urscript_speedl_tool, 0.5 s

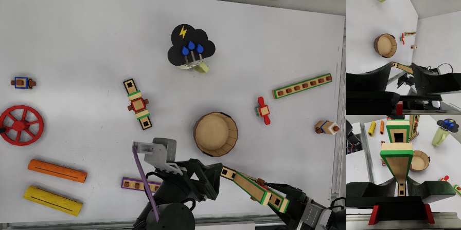R 335 539 -237, -87 33 37, 39 1 92, 31. L 154 480 -139, 62 50 61, 58 -81 8, 61. Camera 702, 16 98 -6, 99 -16 0

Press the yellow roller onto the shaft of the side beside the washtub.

speedl(in_tool([0.005, 0.002, 0.000, -0.01, 0.00, -0.02]), a=5) # right
rq_move(197) # right
speedl(in_tool([0.001, 0.001, 0.000, -0.02, 0.00, 0.03]), a=5) # left
rq_move(74) # left
